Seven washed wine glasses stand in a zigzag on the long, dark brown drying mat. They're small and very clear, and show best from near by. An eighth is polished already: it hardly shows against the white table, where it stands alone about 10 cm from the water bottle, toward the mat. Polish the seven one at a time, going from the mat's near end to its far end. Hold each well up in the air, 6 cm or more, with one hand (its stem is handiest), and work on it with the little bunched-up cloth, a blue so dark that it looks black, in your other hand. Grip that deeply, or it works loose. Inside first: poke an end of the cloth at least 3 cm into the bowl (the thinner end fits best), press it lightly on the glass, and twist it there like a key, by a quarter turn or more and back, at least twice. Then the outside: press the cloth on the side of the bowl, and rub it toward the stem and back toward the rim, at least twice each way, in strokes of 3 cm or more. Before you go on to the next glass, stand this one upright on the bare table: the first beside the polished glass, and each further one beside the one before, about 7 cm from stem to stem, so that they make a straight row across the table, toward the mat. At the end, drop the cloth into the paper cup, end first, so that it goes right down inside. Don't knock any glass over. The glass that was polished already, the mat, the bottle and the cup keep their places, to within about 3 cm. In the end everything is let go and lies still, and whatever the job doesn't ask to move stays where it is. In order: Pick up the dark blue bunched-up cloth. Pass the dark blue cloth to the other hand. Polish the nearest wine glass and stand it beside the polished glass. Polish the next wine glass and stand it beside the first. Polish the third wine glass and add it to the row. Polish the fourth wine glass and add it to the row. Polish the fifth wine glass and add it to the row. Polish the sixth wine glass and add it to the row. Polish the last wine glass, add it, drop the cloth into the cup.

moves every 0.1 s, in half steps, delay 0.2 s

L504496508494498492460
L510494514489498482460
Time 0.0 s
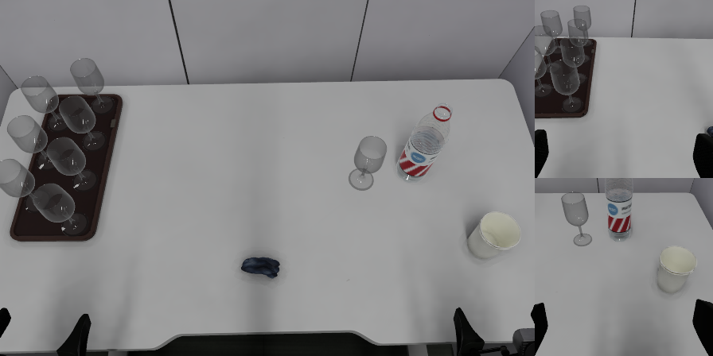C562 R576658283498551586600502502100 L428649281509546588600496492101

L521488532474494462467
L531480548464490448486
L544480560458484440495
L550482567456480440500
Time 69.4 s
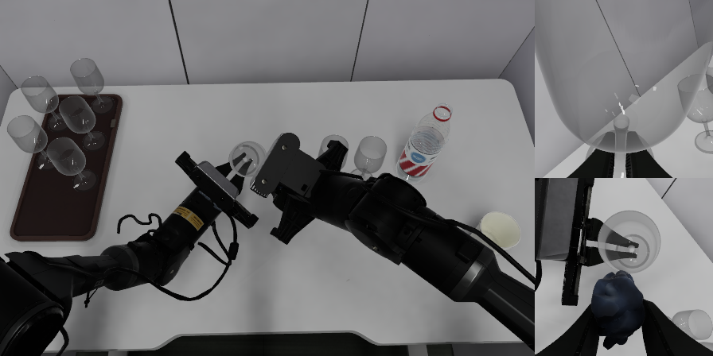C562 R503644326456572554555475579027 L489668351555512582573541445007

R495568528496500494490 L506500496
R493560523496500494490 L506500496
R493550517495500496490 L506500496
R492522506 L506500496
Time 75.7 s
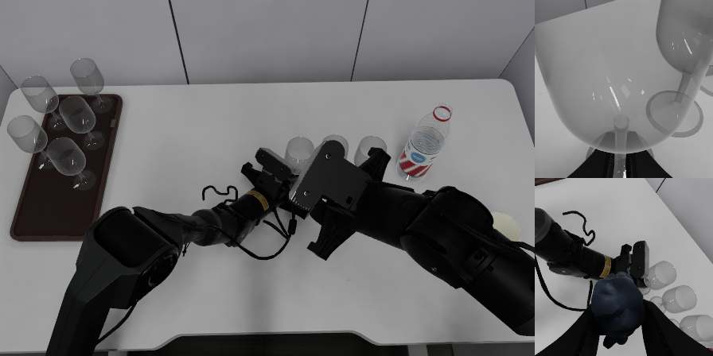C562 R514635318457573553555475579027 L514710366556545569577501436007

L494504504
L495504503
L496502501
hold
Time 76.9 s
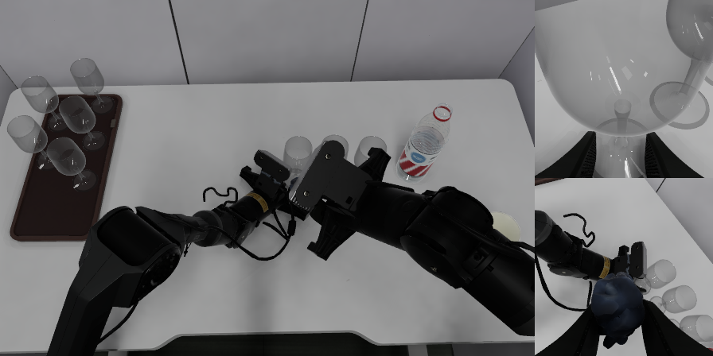C562 R514635318457573553555475579027 L513714365555548568578499438035

L504480506
L505482504
L505482504
L503484503
L497486495
L491488489
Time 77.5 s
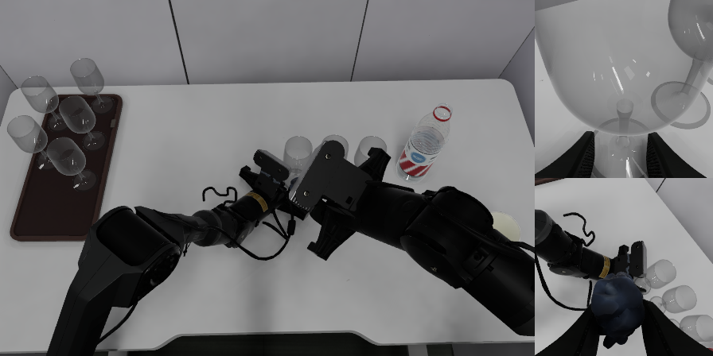C562 R514635318457573553555475579027 L513712366555547569578499438035

L475486467
L462484450
L439478434500498500500
L424472429
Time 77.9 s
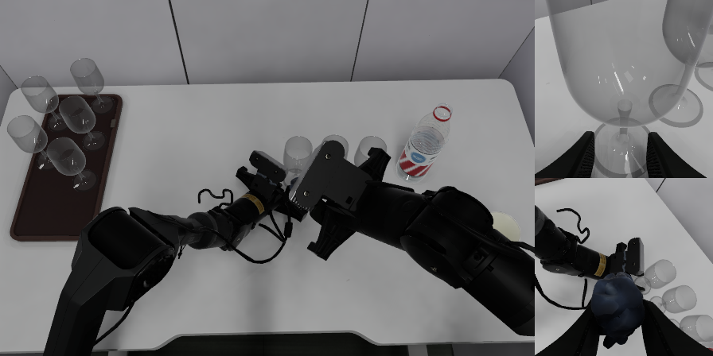C562 R514635318457573553555475579027 L509709361555546569578499438035

L391476465503484499500
L367482503503474499500
L348488527503468499500
L340492533503464499500
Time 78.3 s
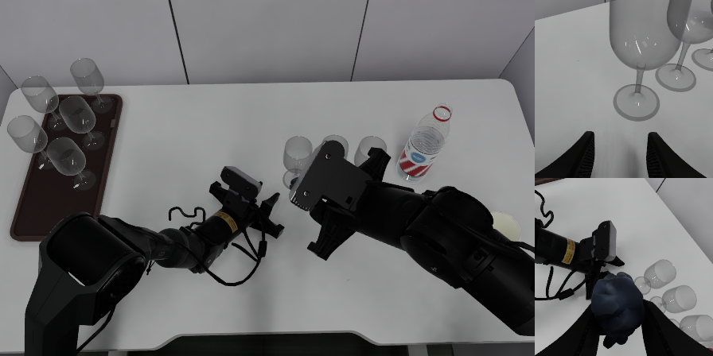C562 R514635318457573553555475579027 L493705354551546573582499443035

L339492524503462499500
L342492514503462499500
L341492503503462499500
L340494495503462499500
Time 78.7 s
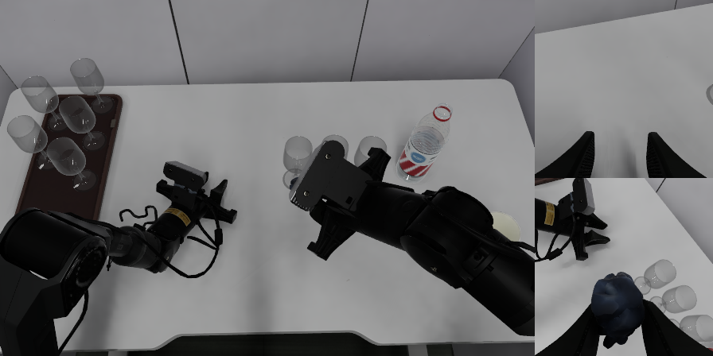C562 R514635318457573553555475579027 L466702359534544583593499463035

L340494482503460499500
L340494474502460501500
L345492460502460501500
L347492453502458501500
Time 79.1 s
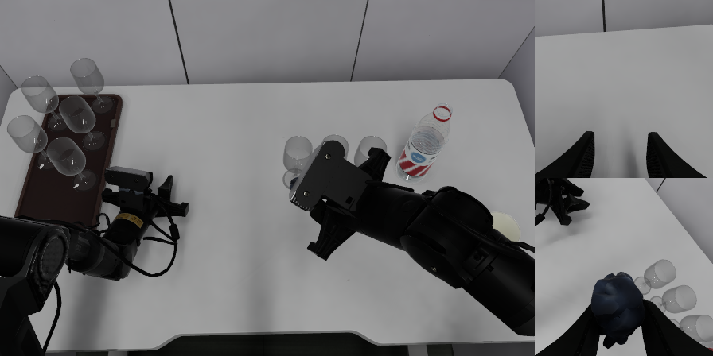C562 R514635318457573553555475579027 L442701359516543589598499483035

L360494444503460499500
L372494442503462499500
L407496451501472498500
L438498463500480500500
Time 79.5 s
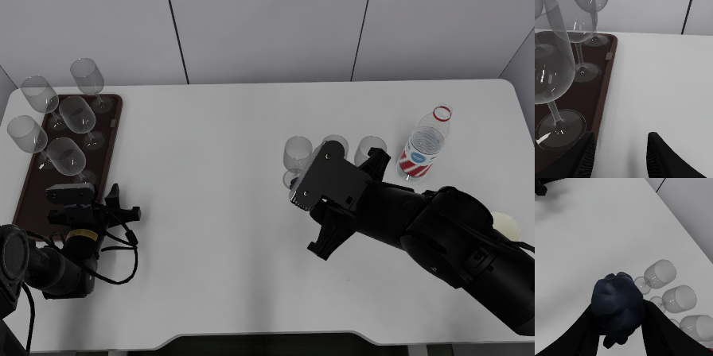C562 R514635318457573553555475579027 L413699350491541591600499510035

L471500480500492500500
L489502488
L498504493
L504504495
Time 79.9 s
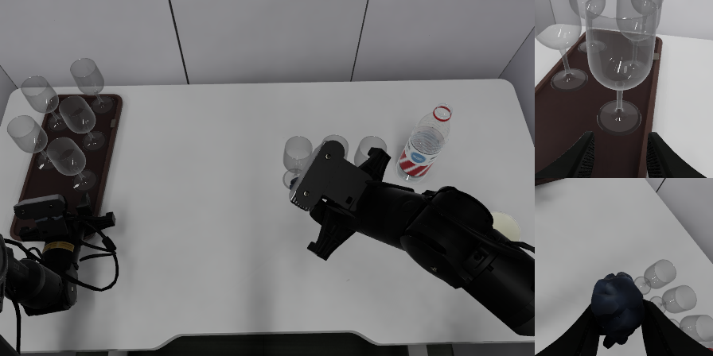C562 R514635318457573553555475579027 L405698346483540590598499519035

L506504496
L506506496
L503506497
L503504499
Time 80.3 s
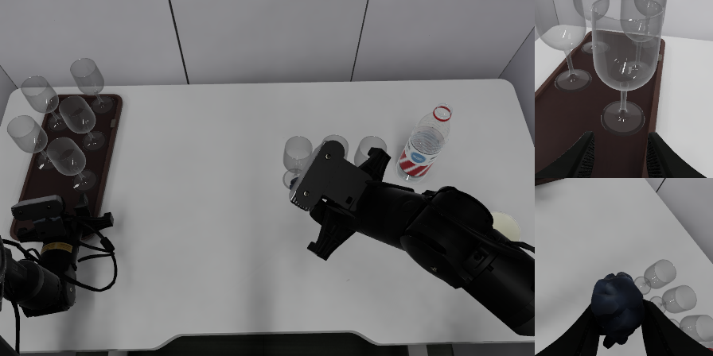C562 R514635318457573553555475579027 L405698346483540590598499519035

hold
hold
hold
L497508510
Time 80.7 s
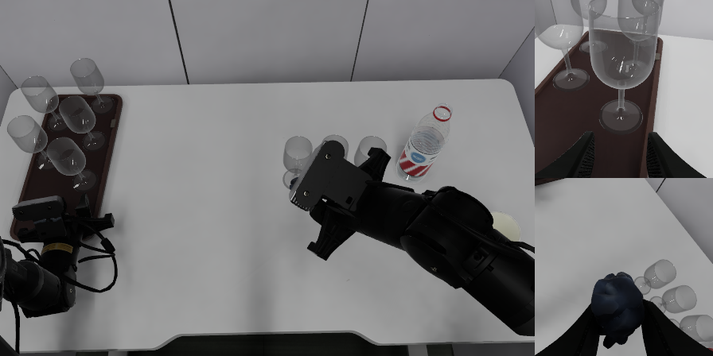C562 R514635318457573553555475579027 L405698346484540590598499518035

L495514522
L490524549
L485530573
L483534579
L485536573
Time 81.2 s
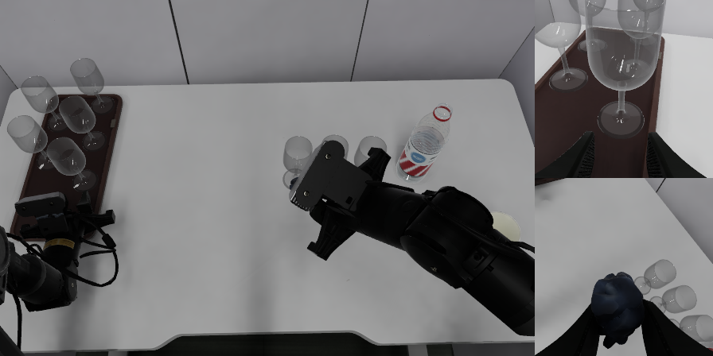C562 R514635318457573553555475579027 L404701352484539590598499518035

L489530555
L493526542
L495518528
L496514520
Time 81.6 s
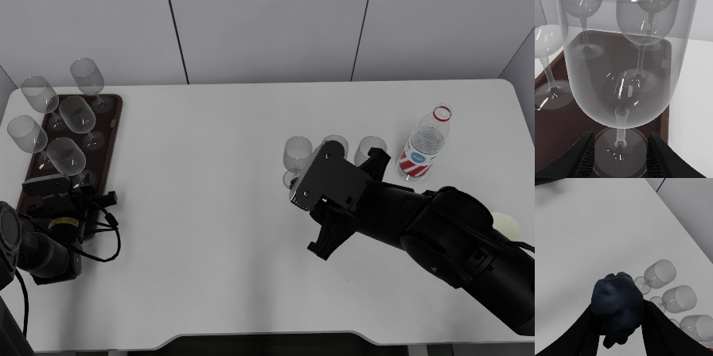C562 R514635318457573553555475579027 L402705361484539591598499518035

L498510512
L499508508
L500506506
L500506506
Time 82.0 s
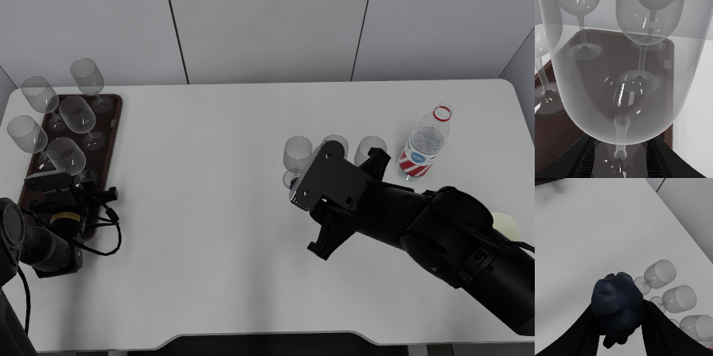C562 R514635318457573553555475579027 L402706363484539590598499518035

L501506504
L501504504
L499504504
hold
hold
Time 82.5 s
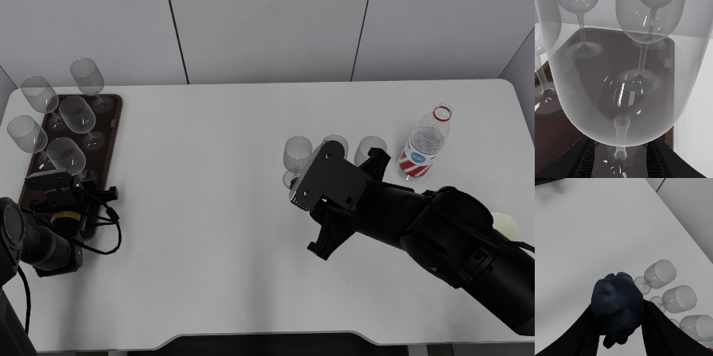C562 R514635318457573553555475579027 L402707364484540590598499518035

hold
hold
hold
L500500500500500500465
L500500500500500500465
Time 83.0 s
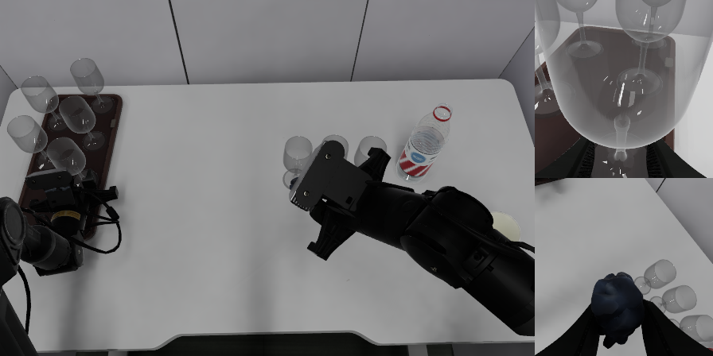C562 R514635318457573553555475579027 L402707364484541590598499518035

L500500500500500500480
L500500500500500500494
L500500500500500500494
L500500500500500500494
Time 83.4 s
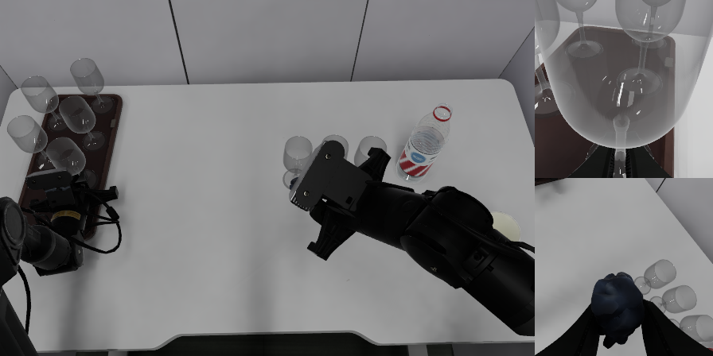C562 R514635318457573553555475579027 L402707364484541590598499518007

L501490498
L501482498
L506452468
L511422440
L523400415503502503494
L531394405503504505494
L566402433502522520494
